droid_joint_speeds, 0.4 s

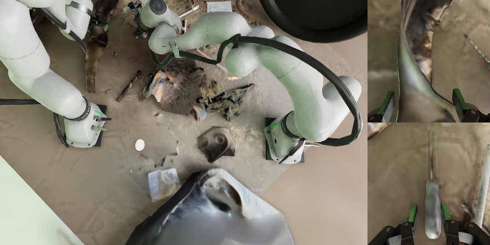R joints 52 74 10 -50 -18 154 13, 488 281 22, 29 41 -86, 82 -57 0, 42. L joints -29 14 26 -146 -83 164 69, 469 485 49, 30 -20 -93, 11 -96 24, 90. Camera -282 -4 1041, 27 1 -96, 8 -100 1

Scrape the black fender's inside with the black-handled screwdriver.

[-0.03, -0.26, -0.01, -0.32, -0.01, 0.06, 0.04, 0.52, -0.05, -0.30, 0.12, -0.18, 0.52, 0.05, -0.41, 0.00]
